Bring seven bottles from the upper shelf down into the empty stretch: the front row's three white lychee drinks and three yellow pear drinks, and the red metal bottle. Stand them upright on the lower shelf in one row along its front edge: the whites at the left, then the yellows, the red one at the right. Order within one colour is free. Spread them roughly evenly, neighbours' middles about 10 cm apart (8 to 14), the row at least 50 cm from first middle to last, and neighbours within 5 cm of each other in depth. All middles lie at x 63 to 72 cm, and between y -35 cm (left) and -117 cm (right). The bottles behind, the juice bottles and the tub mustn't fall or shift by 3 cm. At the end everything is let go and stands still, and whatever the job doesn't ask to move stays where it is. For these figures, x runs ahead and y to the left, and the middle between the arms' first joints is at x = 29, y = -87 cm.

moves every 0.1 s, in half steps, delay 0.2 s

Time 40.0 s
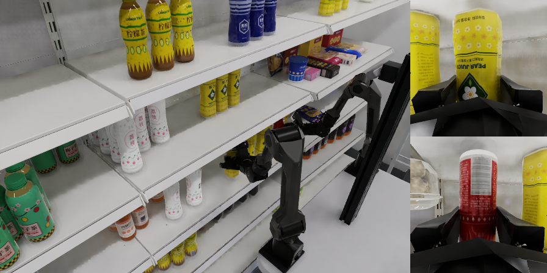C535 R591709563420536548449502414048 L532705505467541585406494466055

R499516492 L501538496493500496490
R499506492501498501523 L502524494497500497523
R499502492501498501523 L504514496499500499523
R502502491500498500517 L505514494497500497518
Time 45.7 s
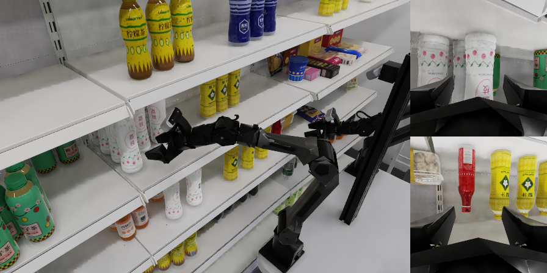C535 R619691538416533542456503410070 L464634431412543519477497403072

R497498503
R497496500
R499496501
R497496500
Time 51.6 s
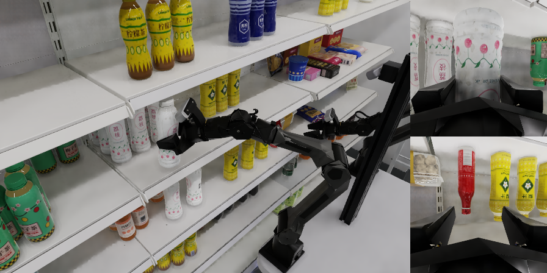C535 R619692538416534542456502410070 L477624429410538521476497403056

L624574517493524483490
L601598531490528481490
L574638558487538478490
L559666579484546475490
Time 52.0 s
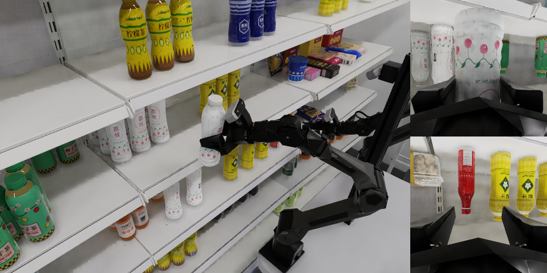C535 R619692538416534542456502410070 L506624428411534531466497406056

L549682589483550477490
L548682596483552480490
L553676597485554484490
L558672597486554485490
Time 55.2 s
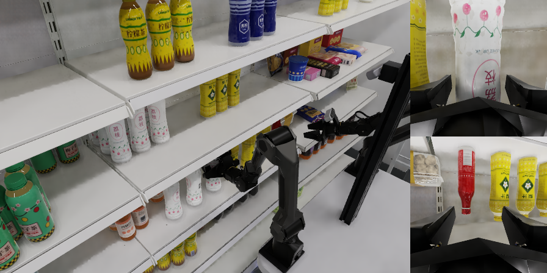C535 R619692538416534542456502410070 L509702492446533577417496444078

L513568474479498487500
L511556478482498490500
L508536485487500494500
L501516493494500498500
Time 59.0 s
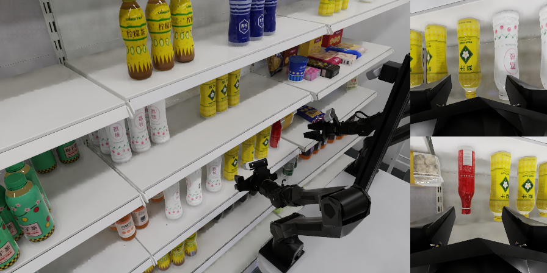C535 R619692538416534542456502410070 L541693464461542582409495460078

hold
hold
hold
hold
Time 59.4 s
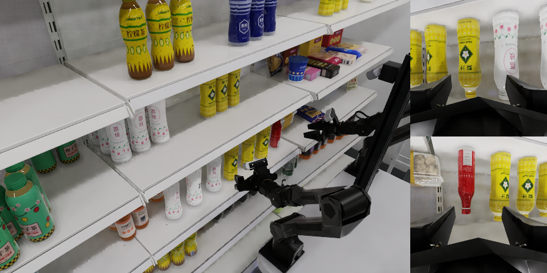C535 R619692538416534542456502410070 L541693464461542582409495460078

hold
hold
hold
hold
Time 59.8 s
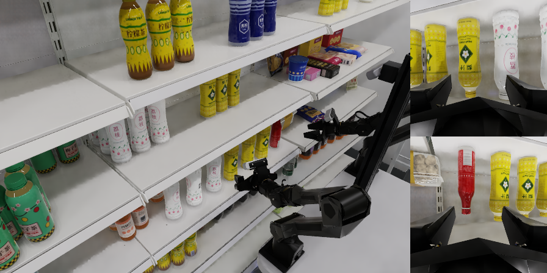C535 R619692538416534542456502410070 L541693464461542582409495460078

done
